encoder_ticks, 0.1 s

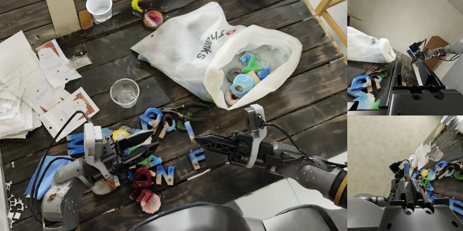R joints 21 -68 21 -29 103 2 41, 193 -92 144, 55 84 5, 40 -21 -89, 10. L joints -12 27 -4 -17 -48 42 -60, 224 -1 151, 11 -99 13, -88 -3 48, 29. Camera 84 4 701, 30 -11 -95, -34 -94 0
2288,1278,2285,1716,3223,2070,2513,10,1908,2354,1999,1855,1496,2531,1365,29

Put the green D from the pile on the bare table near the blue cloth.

2345,1250,2199,1686,3244,2106,2457,0,1902,2363,1966,1906,1595,2377,1262,29
